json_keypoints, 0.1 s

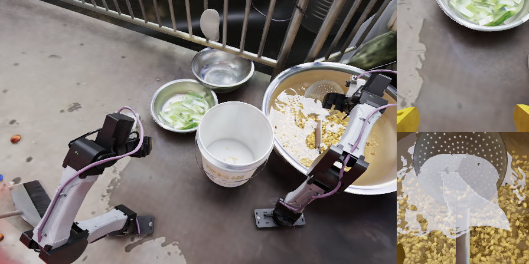R 371 -573 197, 61 -24 -75, -34 -94 1, 94. L 219 218 259, 62 -11 -78, -18 -98 0, 71. Camera -146 8 896, 52 0 -85, -5 -100 -3
{"right": {"points": [297.3, -545.1, 287.5, 390.6, -520.0, 196.4, 351.4, -626.9, 197.9]}, "left": {"points": [145.4, 231.8, 352.2, 211.1, 173.8, 258.5, 227.5, 262.9, 258.7]}}

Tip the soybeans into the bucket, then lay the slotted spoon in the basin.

{"right": {"points": [286.3, -539.1, 297.1, 367.7, -507.1, 197.0, 327.6, -614.2, 195.5]}, "left": {"points": [145.5, 231.7, 352.3, 211.2, 173.3, 258.7, 227.8, 263.0, 258.9]}}
